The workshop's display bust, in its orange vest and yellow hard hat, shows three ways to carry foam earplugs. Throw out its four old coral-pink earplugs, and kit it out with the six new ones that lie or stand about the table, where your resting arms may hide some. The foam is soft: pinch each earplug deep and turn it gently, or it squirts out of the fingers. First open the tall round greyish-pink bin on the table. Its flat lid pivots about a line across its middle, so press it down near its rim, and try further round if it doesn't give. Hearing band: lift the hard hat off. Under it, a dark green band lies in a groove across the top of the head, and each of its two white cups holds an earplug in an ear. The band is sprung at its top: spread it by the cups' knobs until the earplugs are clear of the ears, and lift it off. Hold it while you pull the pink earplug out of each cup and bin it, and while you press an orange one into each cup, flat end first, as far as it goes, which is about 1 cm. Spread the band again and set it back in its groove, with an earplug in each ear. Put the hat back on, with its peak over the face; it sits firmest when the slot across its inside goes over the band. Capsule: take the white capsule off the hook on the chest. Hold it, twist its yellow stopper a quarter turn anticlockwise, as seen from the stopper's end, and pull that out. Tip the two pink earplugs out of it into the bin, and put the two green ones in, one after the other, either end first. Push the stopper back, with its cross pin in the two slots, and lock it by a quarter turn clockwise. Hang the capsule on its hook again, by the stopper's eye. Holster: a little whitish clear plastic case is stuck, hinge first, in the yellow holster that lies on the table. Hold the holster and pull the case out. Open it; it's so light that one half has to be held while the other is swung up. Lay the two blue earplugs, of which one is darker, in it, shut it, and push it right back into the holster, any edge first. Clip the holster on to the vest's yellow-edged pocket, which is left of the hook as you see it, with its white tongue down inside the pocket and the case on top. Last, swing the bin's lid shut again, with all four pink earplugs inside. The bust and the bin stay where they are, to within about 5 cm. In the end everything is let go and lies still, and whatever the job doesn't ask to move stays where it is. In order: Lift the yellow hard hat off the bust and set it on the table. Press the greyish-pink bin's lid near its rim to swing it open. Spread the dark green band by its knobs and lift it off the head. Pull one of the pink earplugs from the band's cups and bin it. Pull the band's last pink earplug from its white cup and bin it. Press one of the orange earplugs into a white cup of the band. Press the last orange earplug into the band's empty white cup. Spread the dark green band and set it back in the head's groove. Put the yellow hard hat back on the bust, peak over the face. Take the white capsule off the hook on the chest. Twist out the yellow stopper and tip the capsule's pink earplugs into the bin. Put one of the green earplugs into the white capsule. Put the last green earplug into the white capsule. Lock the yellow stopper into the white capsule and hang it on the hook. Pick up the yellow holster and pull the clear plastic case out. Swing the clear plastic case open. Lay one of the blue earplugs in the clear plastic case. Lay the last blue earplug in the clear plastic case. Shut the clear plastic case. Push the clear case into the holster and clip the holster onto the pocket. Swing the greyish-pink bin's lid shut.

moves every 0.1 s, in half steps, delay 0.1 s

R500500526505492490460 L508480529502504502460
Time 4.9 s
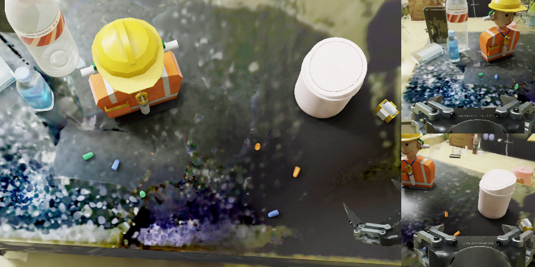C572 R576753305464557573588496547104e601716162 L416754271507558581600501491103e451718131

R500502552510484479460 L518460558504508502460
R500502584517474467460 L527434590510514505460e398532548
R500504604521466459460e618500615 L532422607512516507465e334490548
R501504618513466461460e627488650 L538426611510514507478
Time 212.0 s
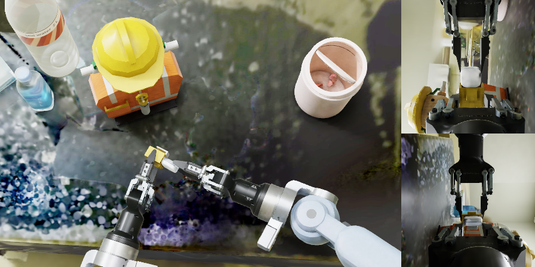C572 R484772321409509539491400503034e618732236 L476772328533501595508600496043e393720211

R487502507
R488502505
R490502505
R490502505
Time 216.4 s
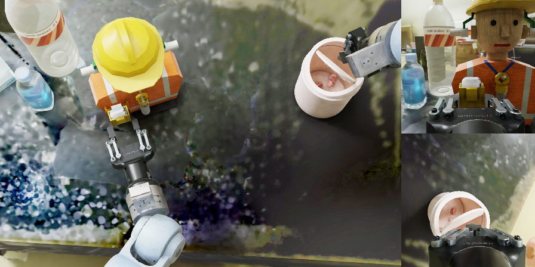C572 R569754374482592534457461582000e625702270 L454779352468518593595500532043e431748207

R508502499
R504502498
R504502498
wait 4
L498500506
L497500512
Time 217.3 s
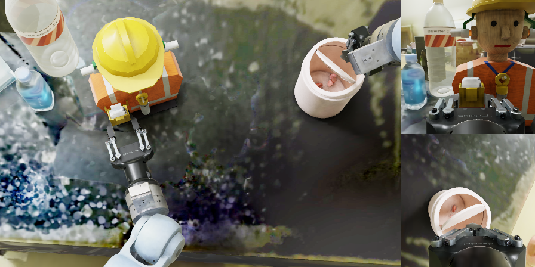C572 R571755375483593534458462583000e626700271 L454778352468518593595500532043e431748207

L493502515
L495502516498500500490
L495510510
L500518504
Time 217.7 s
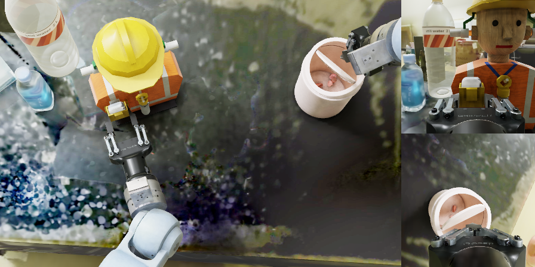C572 R571755375483593534458462583000e626700271 L453778355468518593595500532043e431748209

L500526500
L500524498
L500518498e493496510
L502516500e491496511
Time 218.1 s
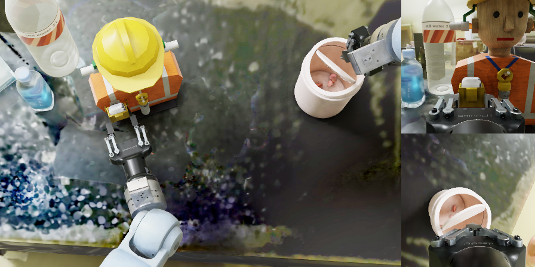C572 R571755375483593534458462583000e626700271 L453783355468518593595499532043e432748210

L498514500
L496516498
L498516498
L500514498
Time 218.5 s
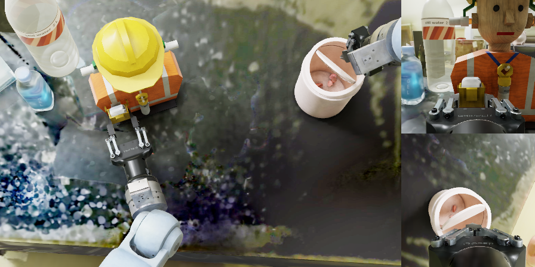C572 R571755375483593534458462583000e626700271 L452784355468518593595500532043e431747211

L502510498
L502506498
L504504500500500500514
L504502500500500500514
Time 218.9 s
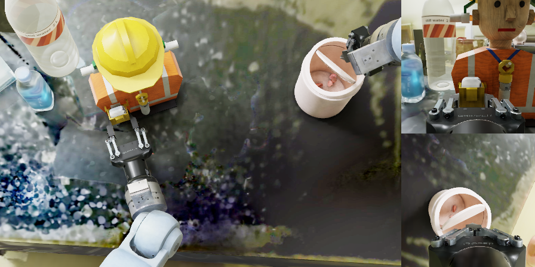C572 R571755375483593534458462583000e626700271 L452786355468518593595500533043e431747211

L502502500498500502512
hold
hold
hold
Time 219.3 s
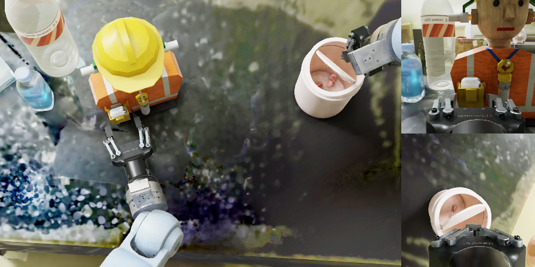C572 R571755375483593534458462583000e626700271 L453786355468519593595500533055e432748211

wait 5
R489512489 L507494483
R476524476 L513488465
R470528470 L510488453500508498500
R472524474e511488493 L500488454500514498500
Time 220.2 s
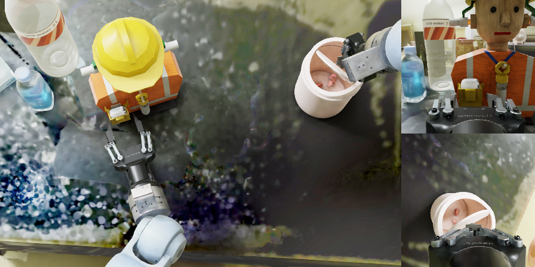C572 R568758372483593534459462583000e626701270 L454784351469518593595501532055e430747208

R481516483e512482499 L494490467500510500500
R487516487 L498490478500510500500
R489516491 L497492482500512498500
R491520491 L489496481500510500500
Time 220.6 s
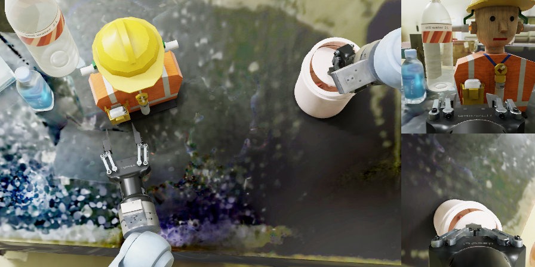C572 R565763368483593534459462583000e628699268 L453781345478518596597501523055e422744201

R492518493 L493494485500508500500
R492512495e504488504 L497498490
R492510497e504486504 L498500494
R498506500
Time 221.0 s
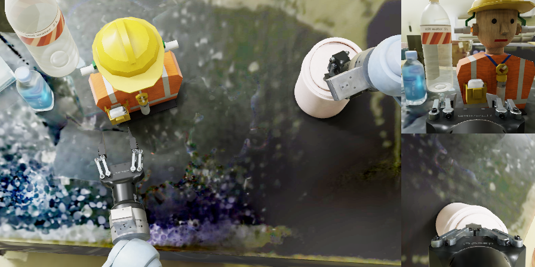C572 R564766367483593534458463583000e629699268 L452780343481518596598501519055e418742199

R498508500
R498510500
R498512500
R498506500
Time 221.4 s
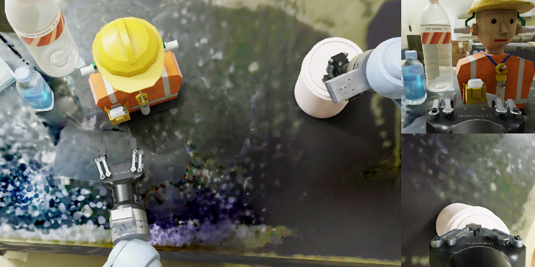C572 R564767367483593534458462583000e629699268 L452781343481518596598501519055e418742198

hold
hold
hold
R498480500
R498462500
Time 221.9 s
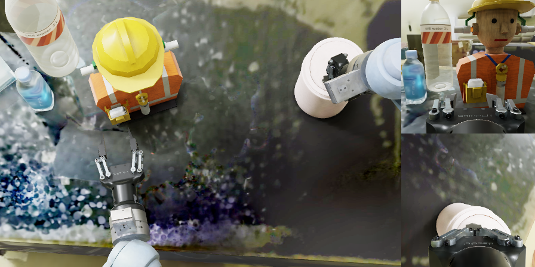C572 R564767366483593533458463583000e629698268 L452781343481518596598501519055e418742198

R502436498502500500540
R507422490500500500540
R505422490502498500540
R505426490502498500522
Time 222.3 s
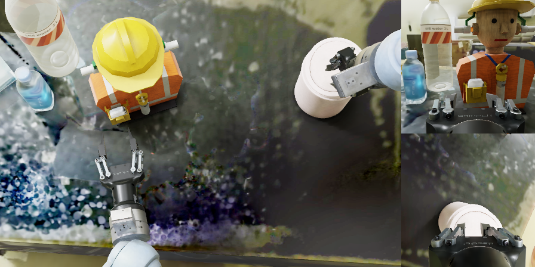C572 R565756364484593533458463583034e630695268 L452781343481518596598501519055e418742198

R503458492502500500510e512470499
R498482502e508480499
hold
hold
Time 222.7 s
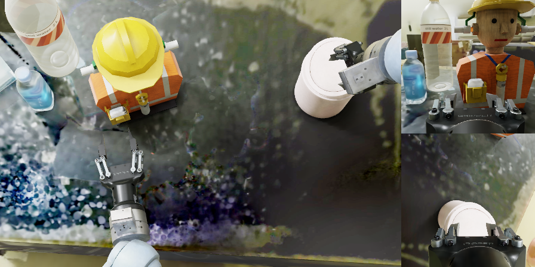C572 R565749363484593534458463583050e632691268 L452781343481518596598501519055e418742198

hold
hold
hold
hold
hold
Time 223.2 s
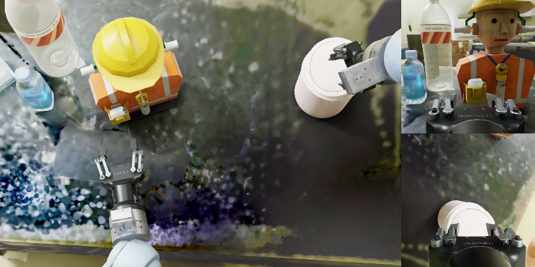C572 R565748363484593534458462583050e632691268 L452781343481518596598501519055e418742198

hold
hold
hold
hold
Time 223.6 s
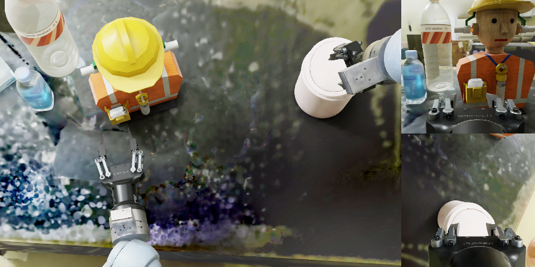C572 R565748363484593534458462583050e632691268 L452781343481518596598501519055e418742198

hold
hold
hold
hold
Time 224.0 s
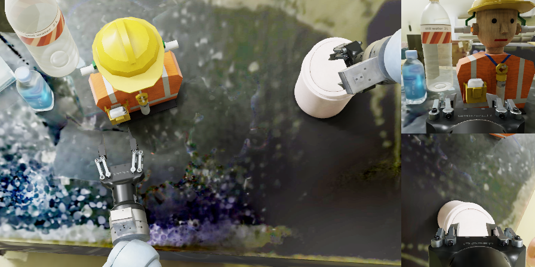C572 R565748363484593534458462583050e632691268 L452781343481518596598501519055e418742198

hold
hold
hold
hold
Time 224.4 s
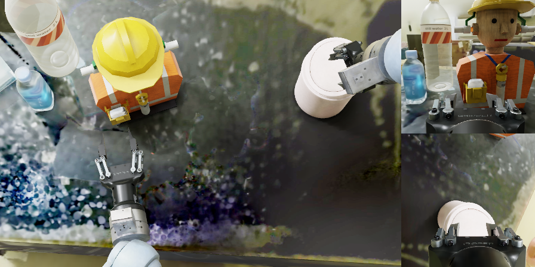C572 R565748363484593534458462583050e632691268 L452781343481518596598501519055e418742198

done
